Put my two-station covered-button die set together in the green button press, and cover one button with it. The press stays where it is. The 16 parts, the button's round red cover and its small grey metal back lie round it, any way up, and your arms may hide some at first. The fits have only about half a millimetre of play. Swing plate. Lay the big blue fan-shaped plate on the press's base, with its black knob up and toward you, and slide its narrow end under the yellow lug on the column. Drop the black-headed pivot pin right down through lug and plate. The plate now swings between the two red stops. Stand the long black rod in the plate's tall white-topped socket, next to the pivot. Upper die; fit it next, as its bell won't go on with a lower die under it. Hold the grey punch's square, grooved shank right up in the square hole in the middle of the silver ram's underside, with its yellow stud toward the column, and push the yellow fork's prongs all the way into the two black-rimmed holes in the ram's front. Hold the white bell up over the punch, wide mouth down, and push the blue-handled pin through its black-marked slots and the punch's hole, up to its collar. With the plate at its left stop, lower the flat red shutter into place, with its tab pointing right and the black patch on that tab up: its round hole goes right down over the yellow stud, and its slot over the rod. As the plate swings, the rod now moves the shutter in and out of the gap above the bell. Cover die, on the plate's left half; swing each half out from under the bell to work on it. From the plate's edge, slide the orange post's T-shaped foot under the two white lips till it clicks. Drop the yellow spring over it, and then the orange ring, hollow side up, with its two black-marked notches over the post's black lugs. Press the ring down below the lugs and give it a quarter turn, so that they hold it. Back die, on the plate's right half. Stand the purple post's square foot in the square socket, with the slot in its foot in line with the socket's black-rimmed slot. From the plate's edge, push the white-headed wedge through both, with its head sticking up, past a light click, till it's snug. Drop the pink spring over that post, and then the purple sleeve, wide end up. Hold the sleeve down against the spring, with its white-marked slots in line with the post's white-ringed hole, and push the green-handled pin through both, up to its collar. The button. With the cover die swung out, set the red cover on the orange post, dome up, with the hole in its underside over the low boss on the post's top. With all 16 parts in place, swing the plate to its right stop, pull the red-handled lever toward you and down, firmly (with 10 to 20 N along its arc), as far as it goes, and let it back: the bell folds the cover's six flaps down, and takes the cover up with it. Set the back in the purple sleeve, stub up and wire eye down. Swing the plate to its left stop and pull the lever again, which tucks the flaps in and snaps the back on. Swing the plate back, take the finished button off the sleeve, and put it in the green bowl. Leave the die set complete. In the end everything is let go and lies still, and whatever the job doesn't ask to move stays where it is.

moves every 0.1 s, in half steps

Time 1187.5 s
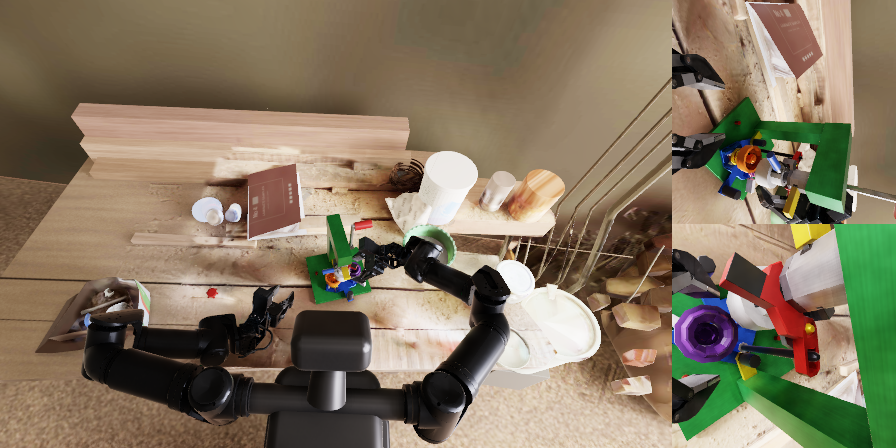C556 R526800399429571505508501600083e609724333 L471778368536542584592500461047e380713300

R497498499500498500510
R496498499
R496496499
R495496498
R493496498
R493498498
R495498498
R495496498
R496496499
R496498499
R496498499
R493498498
R493496498
R493496498
R493496498
R495498498
R493498498
R495498498
R495498498
R496498499
R496498499
R497498499
hold
R497498499
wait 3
R512482498
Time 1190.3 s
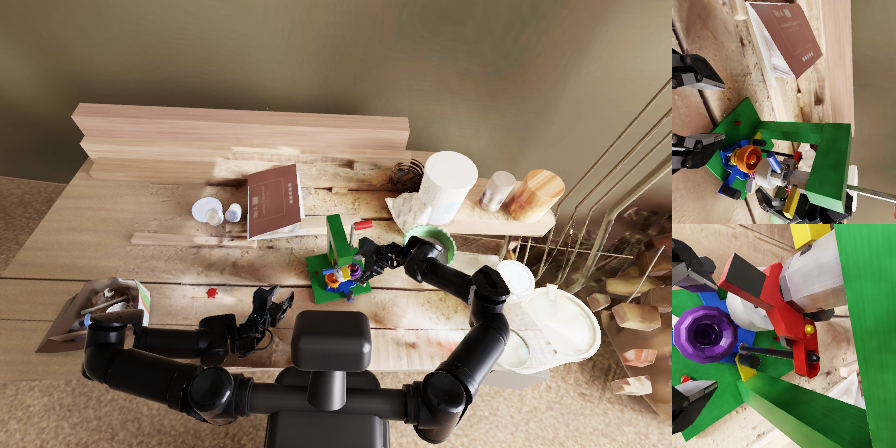C556 R526799399429571504507501600088e610723332 L471778368536542584592500461047e380713300

R526468495
R544454499
R551446499
R537458503
R544476499506494498460
